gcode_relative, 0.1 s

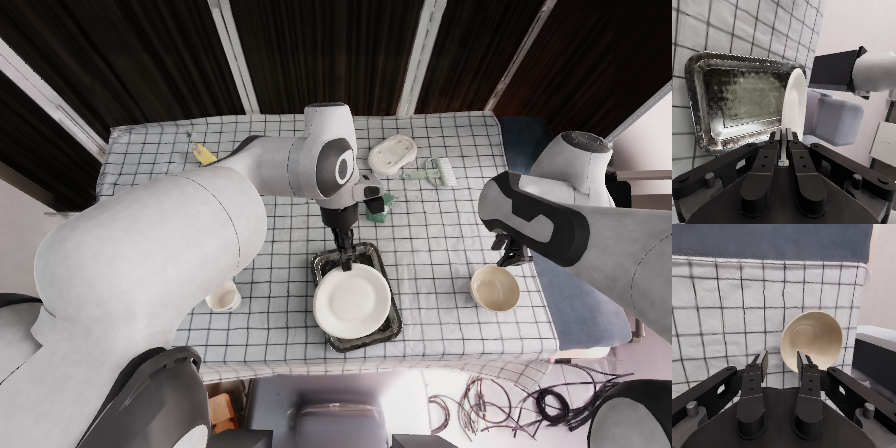R 493 -385 120, -21 0 -98, -98 -4 21, 36. L 450 -25 162, -56 -12 -82, -79 -23 57, 5. Camera 226 -11 854, 41 1 -91, 2 -100 0

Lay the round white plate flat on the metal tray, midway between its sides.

T1 G91 G1 X0.0 Y0.0 Z0.0 A0.0 B0.0 C0.0 S36.2
T2 G91 G1 X0.2 Y-0.5 Z0.3 A0.1 B0.1 C-0.1 S0.0
